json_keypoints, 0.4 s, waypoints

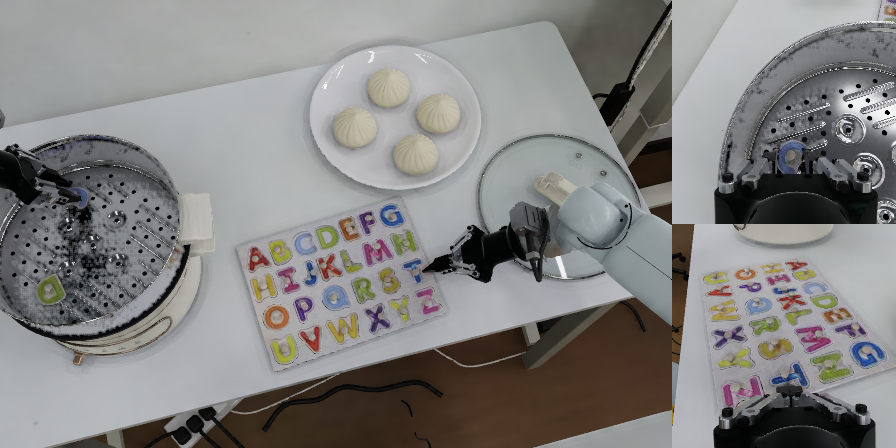R 463 -220 14, 18 69 -70, 97 -24 1, 0. L 681 298 163, 14 -37 -92, -93 -36 0, 25. Camera 118 33 1071, 40 -11 -91, -26 -96 0
{"right": {"points": [441.5, -303.4, 97.9, 453.1, -217.7, 14.1, 472.5, -222.5, 14.3]}, "left": {"points": [663.9, 342.0, 272.9, 660.0, 289.8, 162.6, 701.6, 306.0, 162.5]}}

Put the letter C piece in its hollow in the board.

{"right": {"points": [439.7, -303.9, 95.6, 450.9, -218.7, 11.3, 470.3, -223.6, 11.3]}, "left": {"points": [664.3, 341.8, 267.6, 672.1, 294.3, 157.3, 690.8, 301.6, 157.3]}}
